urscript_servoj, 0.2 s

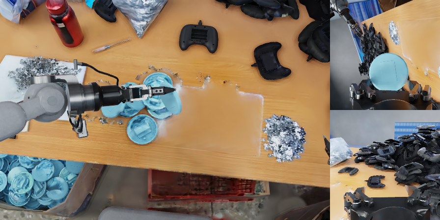R joints -101 50 84 112 43 -25 -47, 415 -446 168, 88 36 -29, 38 -92 1, 88. L joints 133 29 -84 -112 31 -18 -16, 469 -2 197, 29 -91 -29, 25 36 -90, 82. Camera 113 -35 1142, 31 3 -95, 11 -99 0
servoj([-1.7661, 0.8798, 1.4747, 1.9462, 0.7445, -0.4365, -0.8250]) # right
rq_move(0) # right
servoj([2.3263, 0.5058, -1.4634, -1.9561, 0.5416, -0.3102, -0.2816]) # left
rq_move(17) # left

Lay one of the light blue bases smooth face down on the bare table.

servoj([-1.7680, 0.8790, 1.4747, 1.9462, 0.7480, -0.4346, -0.8225]) # right
servoj([2.3682, 0.5196, -1.4743, -1.9064, 0.6140, -0.3131, -0.4265]) # left
rq_move(38) # left
